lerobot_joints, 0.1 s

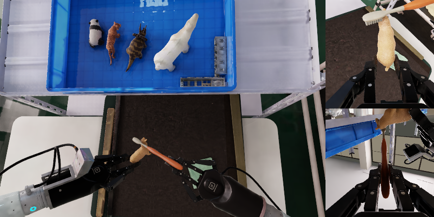R joints 55 -60 -78 38 16 -72 122, 435 42 346, 44 90 8, -90 44 0, 13. L joints -53 35 33 -60 55 66 -26, 430 157 259, 41 -76 -51, -67 -62 40, 28. Camera 446 8 895, 23 11 -97, 7 -99 -10
{"right_j1.pos": 55.1, "right_j2.pos": -59.9, "right_j3.pos": -78.0, "right_j4.pos": 37.8, "right_j5.pos": 15.7, "right_j6.pos": -72.5, "right_j7.pos": 121.5, "right_grip.pos": 13, "left_j1.pos": -53.4, "left_j2.pos": 35.1, "left_j3.pos": 33.0, "left_j4.pos": -59.7, "left_j5.pos": 54.7, "left_j6.pos": 66.0, "left_j7.pos": -25.7, "left_grip.pos": 28}

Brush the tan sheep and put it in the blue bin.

{"right_j1.pos": 55.0, "right_j2.pos": -56.5, "right_j3.pos": -77.8, "right_j4.pos": 40.2, "right_j5.pos": 15.9, "right_j6.pos": -73.0, "right_j7.pos": 122.2, "right_grip.pos": 0, "left_j1.pos": -53.4, "left_j2.pos": 35.1, "left_j3.pos": 33.0, "left_j4.pos": -59.7, "left_j5.pos": 54.7, "left_j6.pos": 66.0, "left_j7.pos": -25.7, "left_grip.pos": 0}
